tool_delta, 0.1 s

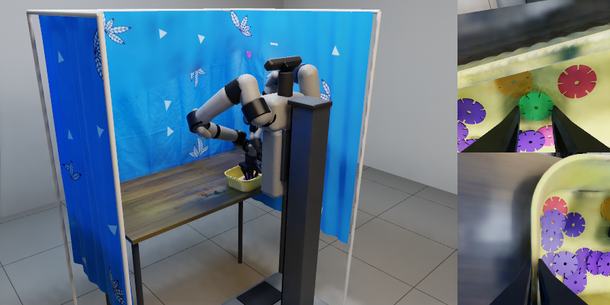R 169 766 1919, 24 91 -34, -64 -12 -76, 6. L 107 804 1809, 1 100 0, -84 1 -54, 30. Camera 824, 0 34 94, 100 0 0

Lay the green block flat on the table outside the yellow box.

R500500500500500500494 L497502482499499499495
